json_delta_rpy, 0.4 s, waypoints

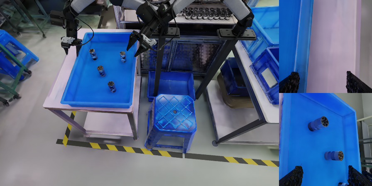R -238 385 63, -60 58 -55, 1 69 72, 55. L -187 765 -21, -56 17 -81, -8 96 26, 56. Camera -795 282 607, 50 7 -87, 8 -100 -3

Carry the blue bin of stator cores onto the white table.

{"right": {"position": {"x": 11.0, "y": -20.6, "z": -34.5}, "rotation": {"roll": -5.9, "pitch": -2.5, "yaw": -1.1}}, "left": {"position": {"x": -2.7, "y": -34.2, "z": 21.5}, "rotation": {"roll": -10.6, "pitch": 3.4, "yaw": -3.3}}}
